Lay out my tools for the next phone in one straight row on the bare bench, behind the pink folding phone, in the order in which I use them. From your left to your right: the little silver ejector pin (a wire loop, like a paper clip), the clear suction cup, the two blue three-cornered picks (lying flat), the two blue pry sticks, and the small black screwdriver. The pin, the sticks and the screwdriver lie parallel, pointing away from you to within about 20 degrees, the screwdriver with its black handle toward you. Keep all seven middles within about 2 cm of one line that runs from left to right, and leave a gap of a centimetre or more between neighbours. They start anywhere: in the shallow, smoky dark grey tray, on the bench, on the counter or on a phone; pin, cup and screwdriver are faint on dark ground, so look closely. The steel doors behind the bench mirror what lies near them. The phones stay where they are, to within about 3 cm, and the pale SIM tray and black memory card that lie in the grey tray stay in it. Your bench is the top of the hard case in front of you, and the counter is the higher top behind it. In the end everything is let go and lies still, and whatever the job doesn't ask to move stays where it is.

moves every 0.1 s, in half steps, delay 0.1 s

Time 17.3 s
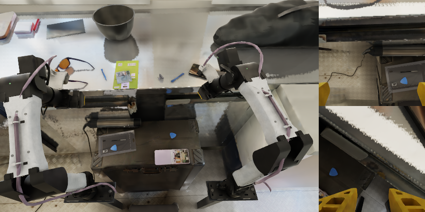C556 R547649378468585542577497564033 L411643353496590544600504502094

R527462544503520510500
R520470535501516508500
R511472519503512508500
R509470517505510508500
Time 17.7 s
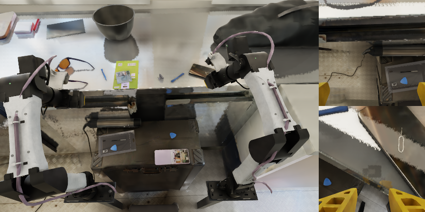C556 R554644385471584546583498555033 L411643353496590544600504502094

R509472515504510506500
R509474517502510506500
R509478515502510504500
R509478513502508504500
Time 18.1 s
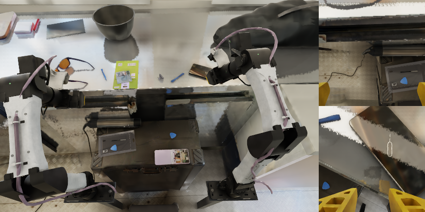C556 R556641388472583548585498552033 L411643353496590544600504502094

R509478513502508504500
R509478513504510504500
R507480512504508504500
R504482506502508504500
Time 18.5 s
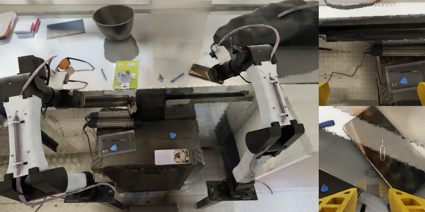C556 R557640391473583548586499550033 L411643353496590544600504502094

R504484504502506504500
R502486502502506504500
R500488502502504504500
R500486500504504504500
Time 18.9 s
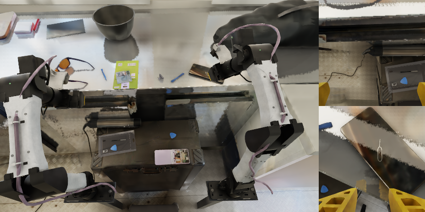C556 R558639391473583549587499549033 L411643353496590544600504502094

R500488500
R500488500
R500488500
R500488498
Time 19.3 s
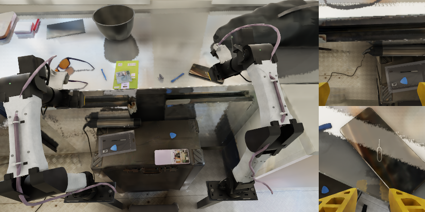C556 R558639391474583549588500548033 L411643353496590544600504502094

R500488498
R498490498
R498490498
R500492496
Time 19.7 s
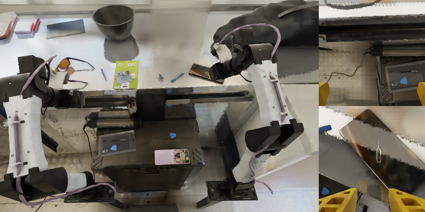C556 R558639392473583549588500548033 L411643353496590544600504502094

R500492496
R500492496
R500494496
hold
hold
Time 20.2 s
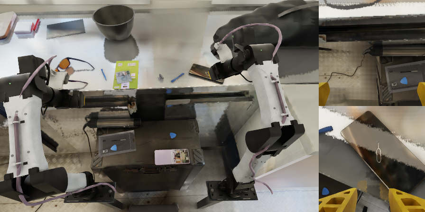C556 R558638391473582550588499548033 L411643353496590544600504502094

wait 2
R492520525
R485536547502498500500
R485542543
R485566545492498499500
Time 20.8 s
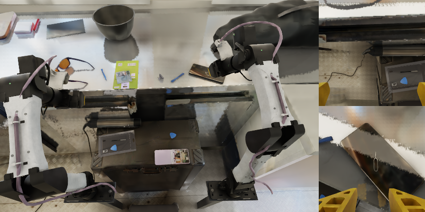C556 R558635395473578556588497547033 L411643353496590544600504502094

R485580547488498499500
R483582547486498499500
R483578537486498497500
R486572525484498497500
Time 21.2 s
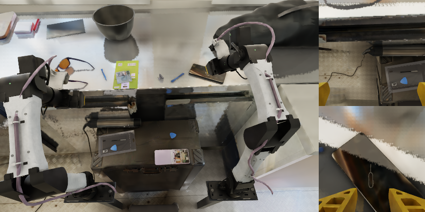C556 R557639402472577558588496547033 L411643353496590544600504502094

R487570517482498497500
R489570513482498497500
R489570513482498497500
R489568511482498497500
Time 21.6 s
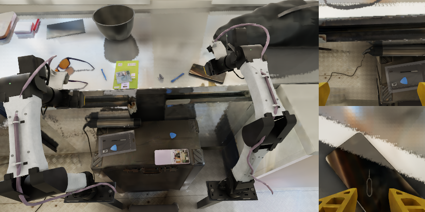C556 R556643404473578556588497548033 L411643353496590544600504502094

R489568511482498497500
R489568511482498497500
R489562509484498497500
R488556507486498497500
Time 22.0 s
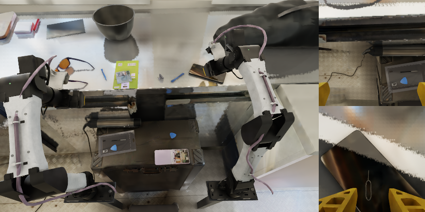C556 R556646405473579554588498548033 L411643353496590544600504502094

R488552507486498497500
R488552505486498497500
R490552507486498497500
R490550505488498497500
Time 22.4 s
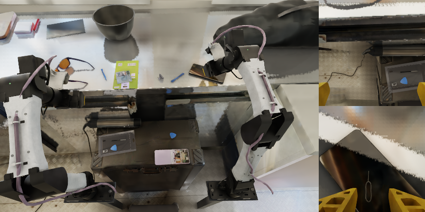C556 R556647405473580554588498548033 L411643353496590544600504502094

R492544505488498497500
R496528502492500499500
R500512500
R500512500
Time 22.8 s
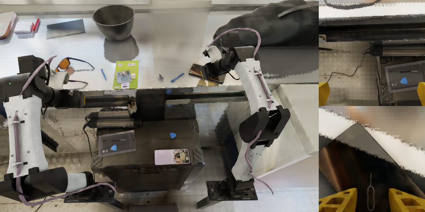C556 R555651406473582550587499549033 L411643353496590544600504502094

R500512500
R500510500
R500510500
R500510500
R500510500
R500510500
R500510500
R500510500
R500510500
R500508500
R500508500
R500510500498500500495
R500508500498500500495
R500510498498500500495
R500510498498500500495
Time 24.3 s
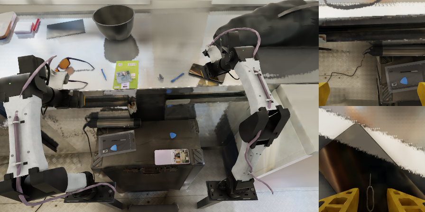C556 R555651406473582550587499548029 L411643353496590544600504502094

R500510498498500498495
R502510496496500498495
R502510496496500498495
R500508496498500500495
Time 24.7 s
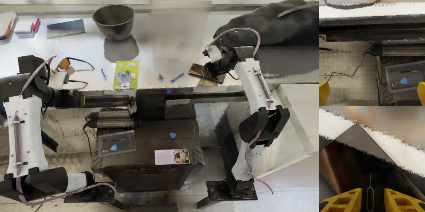C556 R555651406473582551587499548022 L411643353496590544600504502094

R500508498498500500495
R500508496496500498495
R502508496496500498495
R500506498498500500495
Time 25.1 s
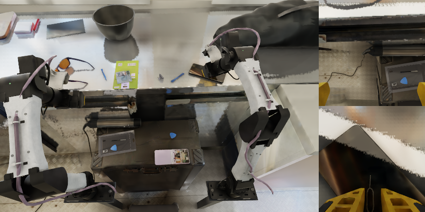C556 R554651407473582551587499548016 L411643353496590544600504502094

R500506498498500500495
R500506498498500500495
R502506496498500498495
R502506496498500498495
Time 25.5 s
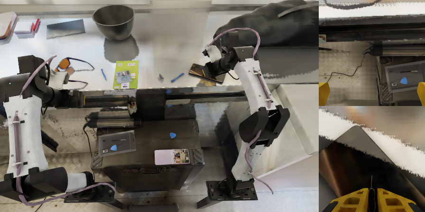C556 R554651407473582551587499548007 L411643353496590544600504502094

R502506496498500500495
R500506496
R500508496
R502508494
R503490488500500500509
R505470482504500500500
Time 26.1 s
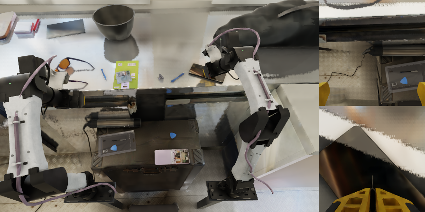C556 R554651407473581551587499548005 L411643353496590544600504502094

R506444468508500501500
R509418451512500501500
R509418453512500501500
R506420472518500503500
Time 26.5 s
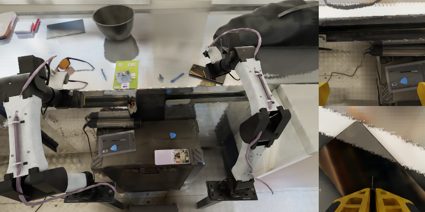C556 R555651403473584548587501549005 L411643353496590544600504502094

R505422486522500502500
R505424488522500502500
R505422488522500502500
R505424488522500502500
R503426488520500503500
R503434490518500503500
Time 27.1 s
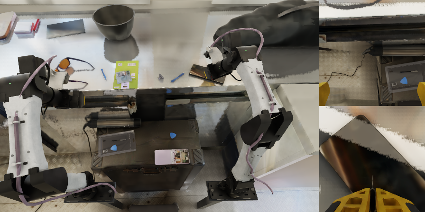C556 R555649401473583548587500549004 L411643353496590544600504502094

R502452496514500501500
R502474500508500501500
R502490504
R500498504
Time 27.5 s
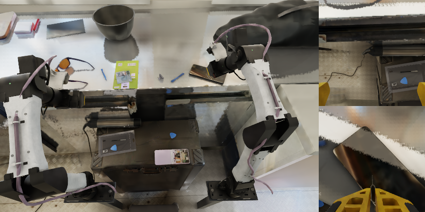C556 R555642400472580553587498548004 L411643353496590544600504502094

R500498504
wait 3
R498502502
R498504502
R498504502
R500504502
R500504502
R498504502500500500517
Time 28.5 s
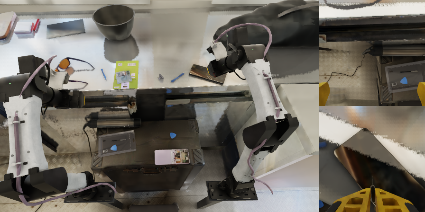C556 R555641400472579554587498548004 L411643353496590544600504502094

R498504502500500500517
R502524494490494495509
R503540486481490491500
R503548484477486490500
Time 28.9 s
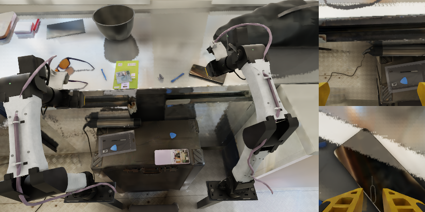C556 R555641399472580553587498549020 L411643353496590544600504502094

R502540494483488491500
R500536502488492495500
R498530506492494497500
R498530506492496499500
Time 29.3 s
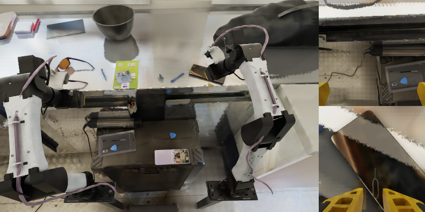C556 R555646397473585545585498553020 L411643353496590544600504502094

R499532508490496499500
R499536508490498499500
R499536508490498497500
R500534506490498497500
